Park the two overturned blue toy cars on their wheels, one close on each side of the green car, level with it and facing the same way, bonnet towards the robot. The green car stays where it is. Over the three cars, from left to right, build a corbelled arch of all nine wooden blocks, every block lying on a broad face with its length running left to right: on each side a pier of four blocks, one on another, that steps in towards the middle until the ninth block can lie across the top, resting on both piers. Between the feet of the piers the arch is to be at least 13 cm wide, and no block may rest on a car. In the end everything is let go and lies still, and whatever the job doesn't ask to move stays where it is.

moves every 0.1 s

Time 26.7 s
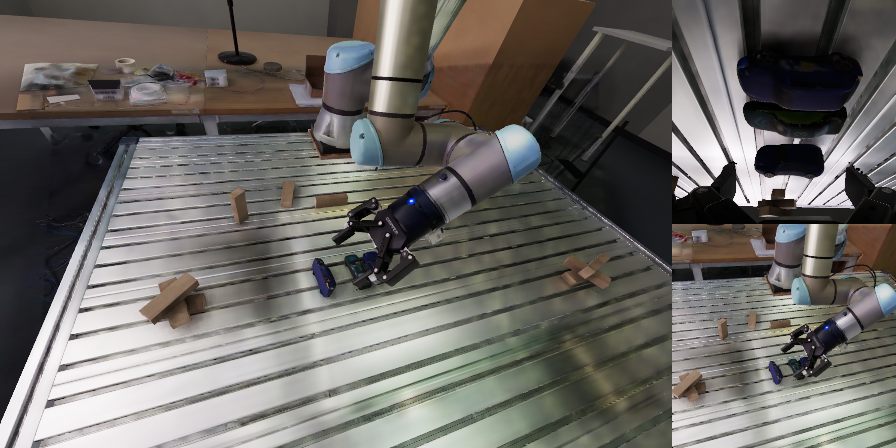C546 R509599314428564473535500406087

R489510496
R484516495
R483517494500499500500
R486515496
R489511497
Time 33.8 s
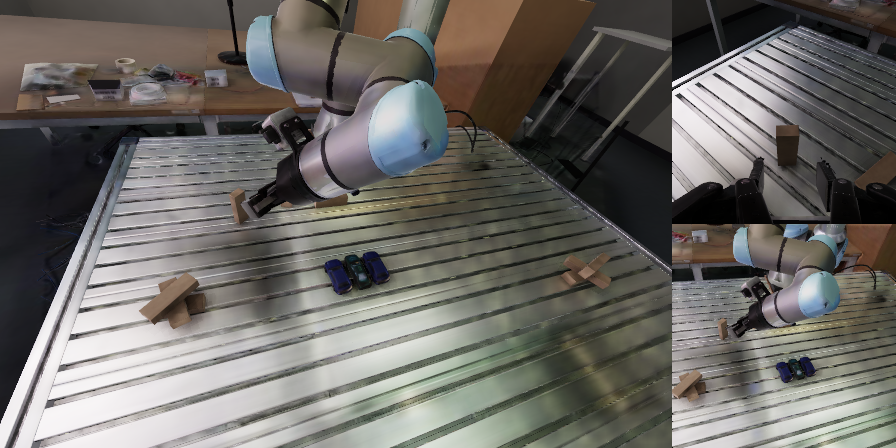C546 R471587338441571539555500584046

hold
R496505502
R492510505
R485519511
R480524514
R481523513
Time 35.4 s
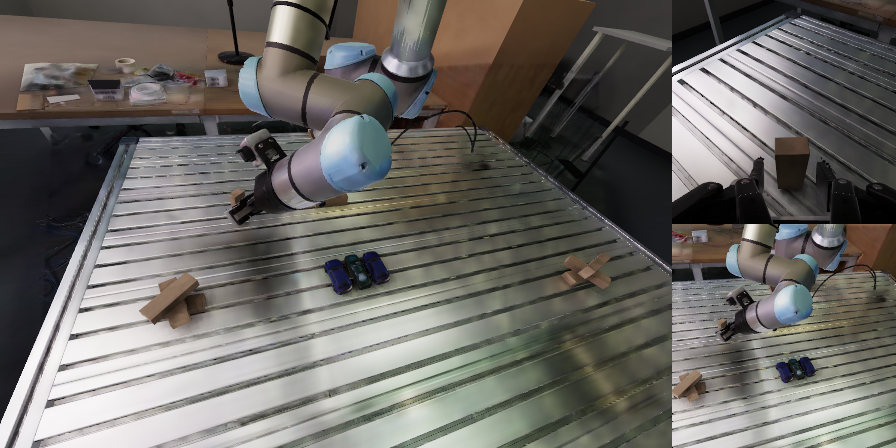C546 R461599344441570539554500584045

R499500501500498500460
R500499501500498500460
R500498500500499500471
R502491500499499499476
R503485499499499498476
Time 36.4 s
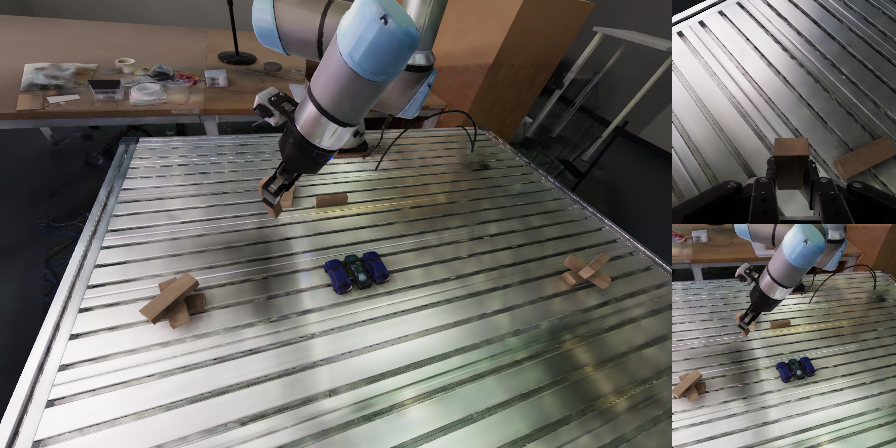C546 R477589342459589518538499592024

R563503490488480466490
R563504491491480465490
R564504491493480465490
R564504492496480465490
R563504492498480465490
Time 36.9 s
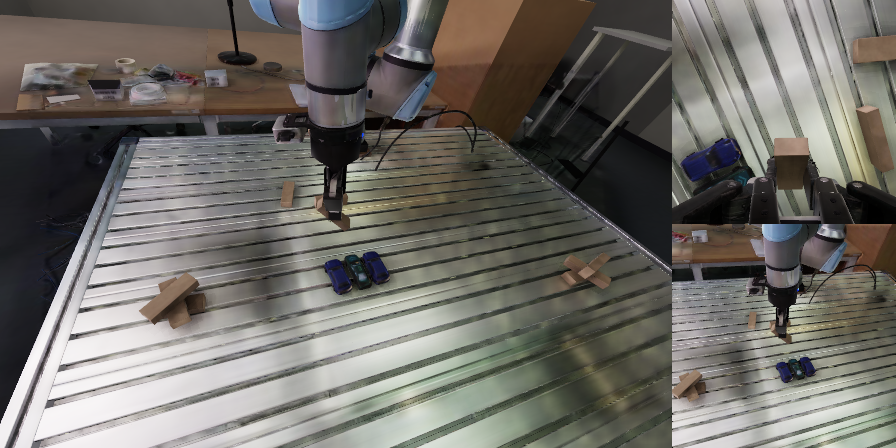C546 R510590338517598500504499600024

R563506492500480465490
R563507491502480464490
R559510492504482466490
R555511493505483469490
R540511496504487478490
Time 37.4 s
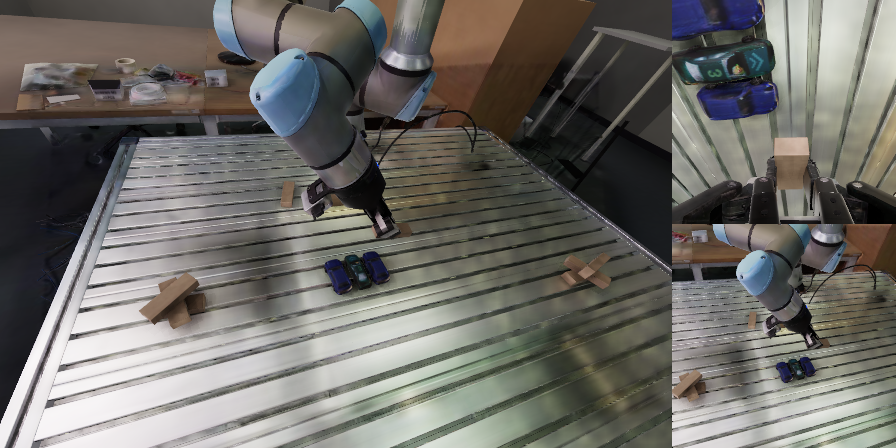C546 R534594334561578514478499598024

R528509497503490485490
R513505499501495494490
R506502499500498497490
hold
hold
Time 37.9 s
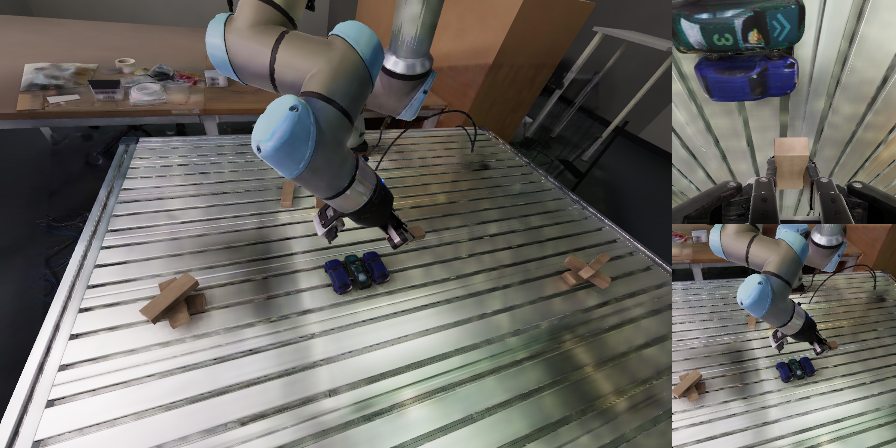C546 R541596334569569522470500595024

hold
hold
R502505493
R504508486
R506515481
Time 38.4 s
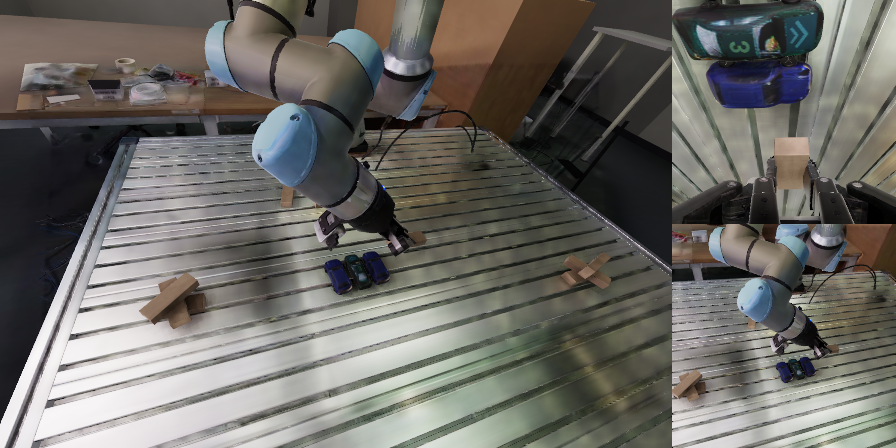C546 R542597331569569522470500595024

R506518482
R505518488
R503514493
R501509498
R501507499
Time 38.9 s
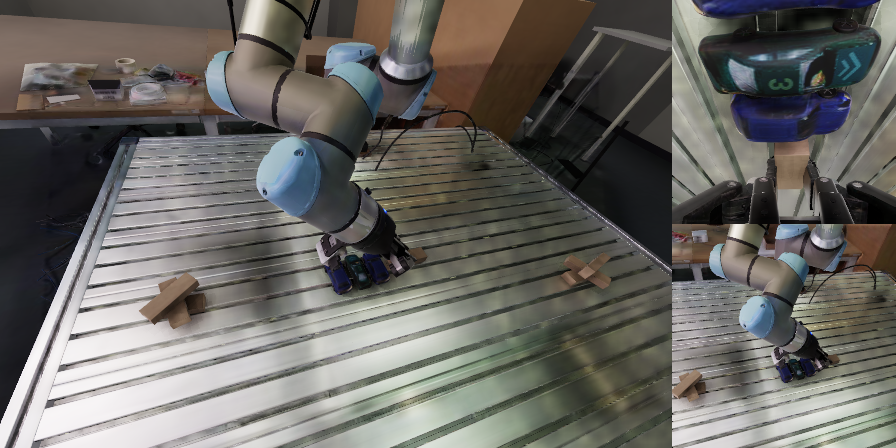C546 R543604326569569521470500595024

R500504499500500501520
R501502500500500501520
R501501501500500500520
R501500501500499500512
hold
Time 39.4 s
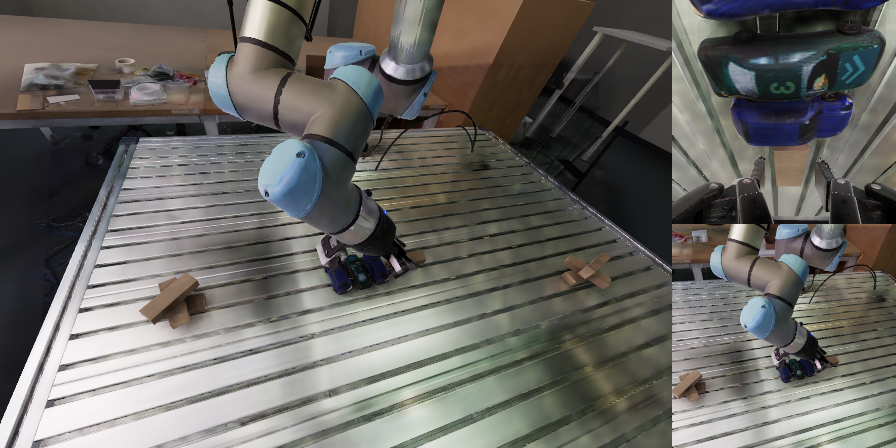C546 R544605326569570522470500595044

hold
hold
hold
R499492499
R498484499
R484469495499497504500
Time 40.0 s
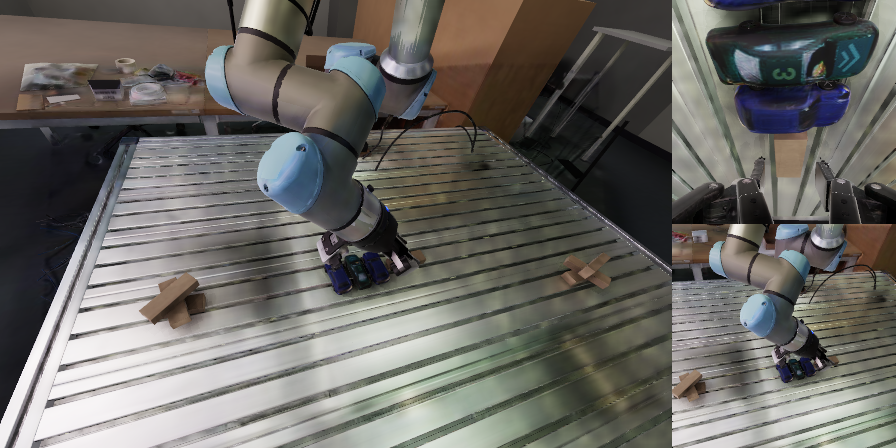C546 R543601326568570522469500595044

R470462491497494507500
R450465484495489511500
R441476481494487513500
R433486479493486514500
R433490480493486514500
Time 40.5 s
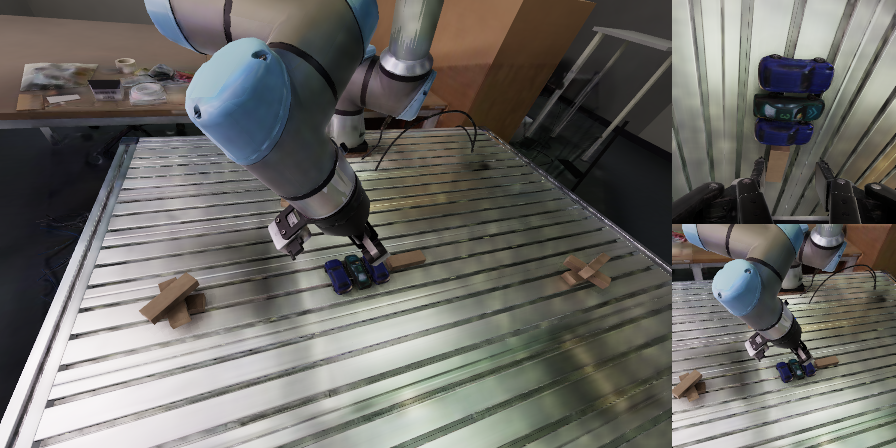C546 R523589320552581526454500589044

R432493479492485514500
R432493479492485514500
R432493479490485513500
R432492479490486512500
R432493478489486512500
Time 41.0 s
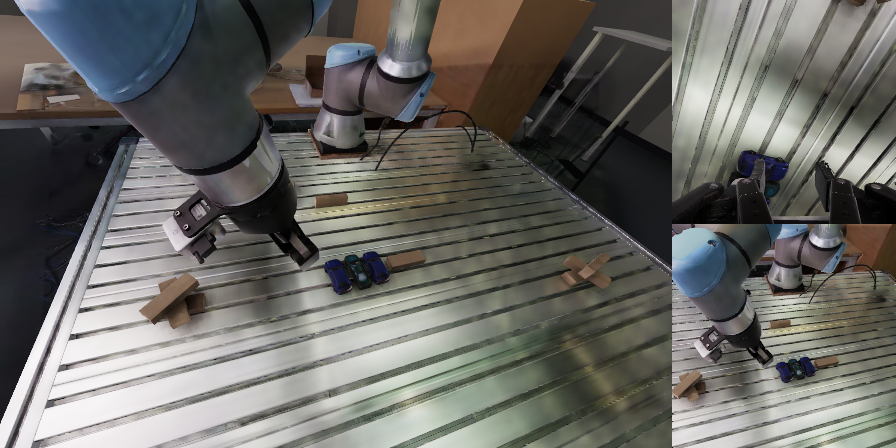C546 R489586309525594522433500574044

R431493478489486512500
R432496478488485511500
R432498479488485510500
R436503480488486509500
R439507481489487509500
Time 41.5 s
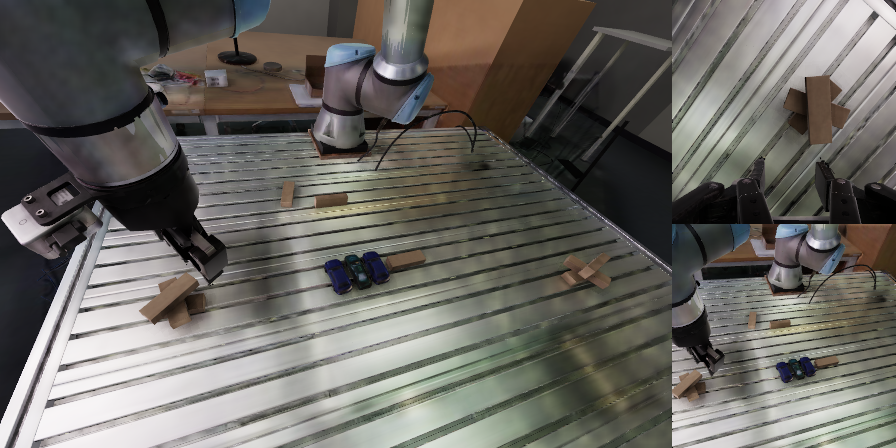C546 R458585299505600507418501557044

R455509486491491506500
R469509491494494504500
R486505497497497501500
R494502499
hold
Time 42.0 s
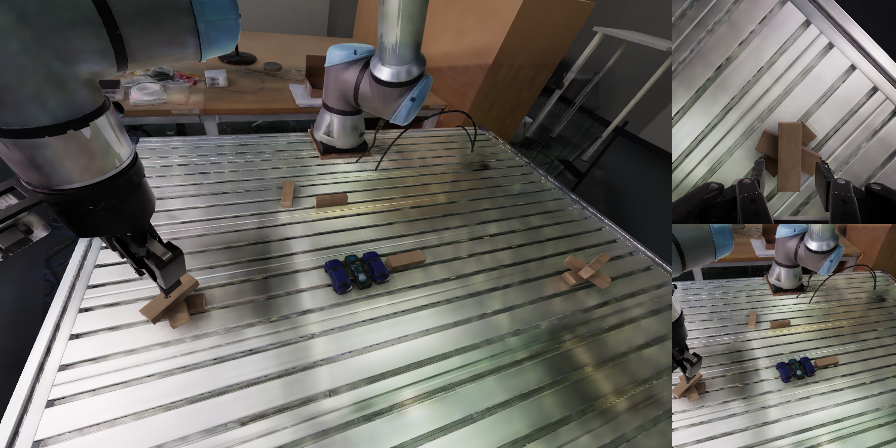C546 R448588296500600500413501550044

hold
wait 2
R499508500
R500516500
R500525500
R500527501
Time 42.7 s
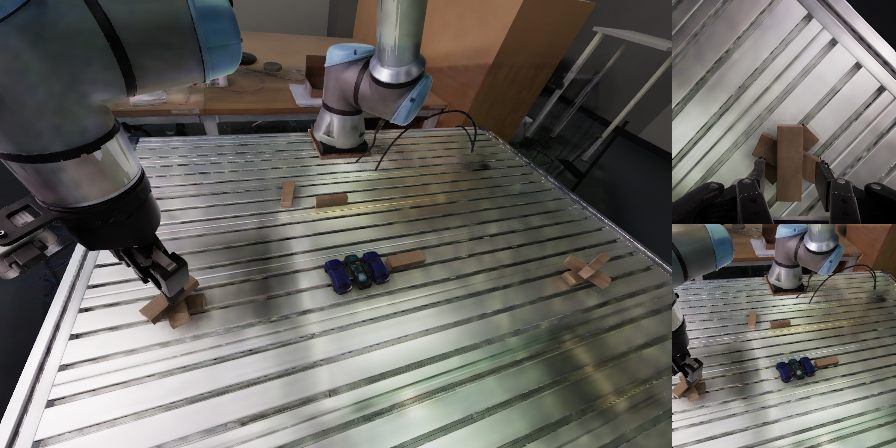C546 R448592296500600500413501550044

R500522501
R501516501
R501510500
R501508501
R501504501
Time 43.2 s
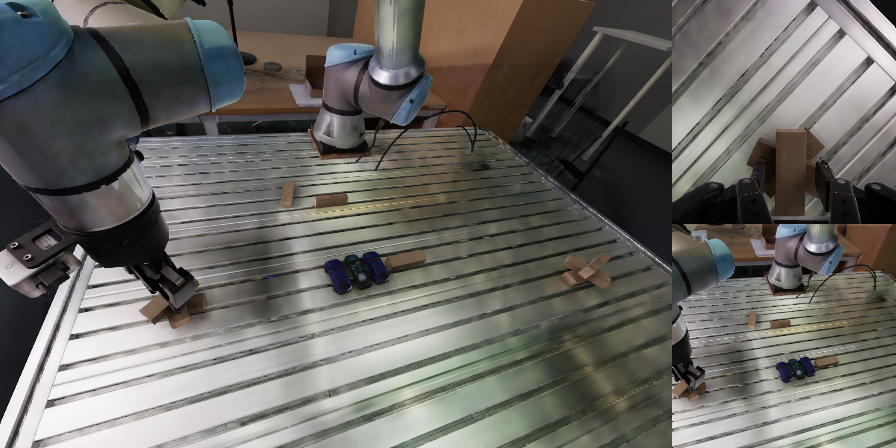C546 R448599296500600500413501550044

R501502501
hold
hold
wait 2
R500500500501501501460
R500500500501501501460
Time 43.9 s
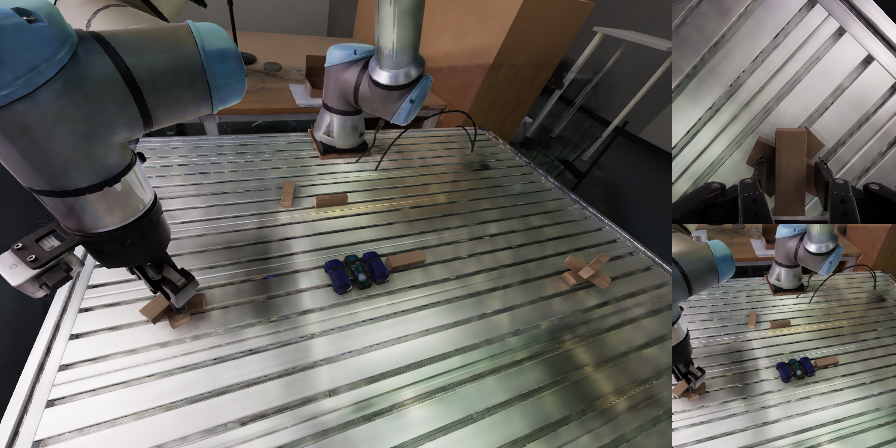C546 R448600296500600500414500551035

R500499499500500500460
R500498499500500500473
R501491500500501500476
R502485502500502501476
R519477508499508500476
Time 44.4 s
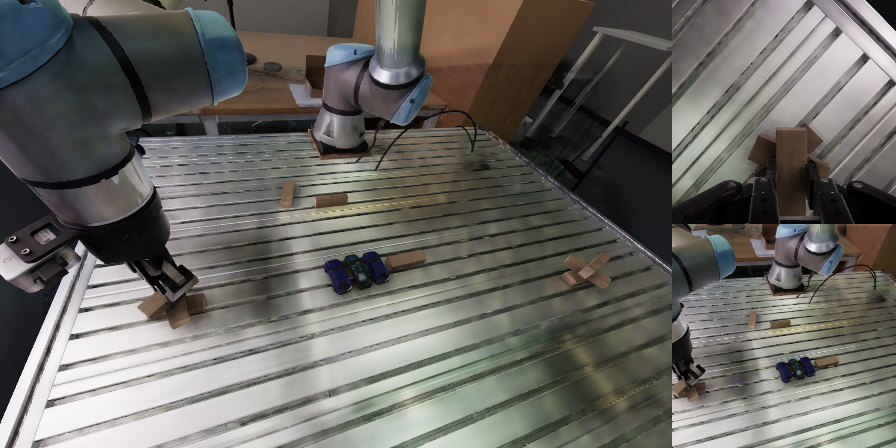C546 R449597296500600500415500552024

R534474515499515500490
R551483524500524500490
R557493527500527501490
R561504529500529501490
R561506528499528501490
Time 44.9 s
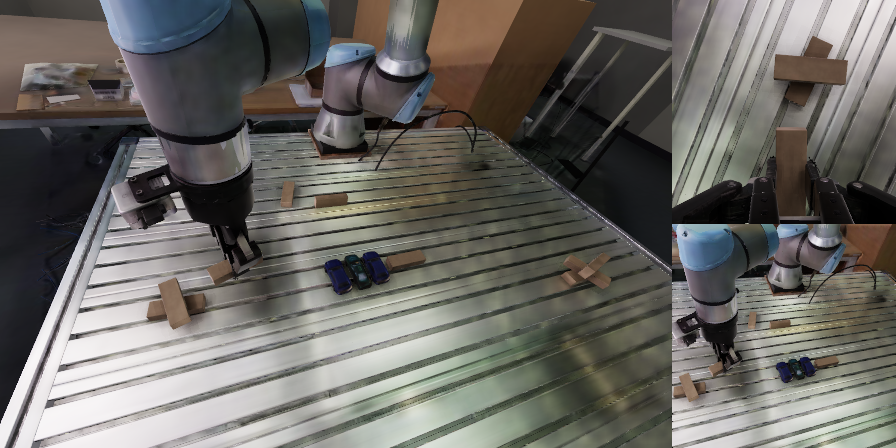C546 R472592307499600500441499581024

R556512527499526500490
R553513525500524500490
R538512518500518500490
R526509512500512501490
R510505505500505501490
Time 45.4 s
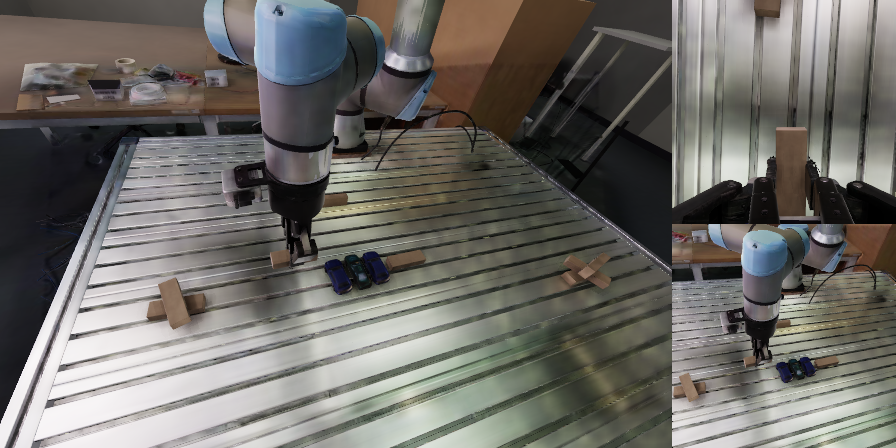C546 R490597316499600500467500594024

R505502502
hold
hold
R503504493
R505508486500500499490
R506515481
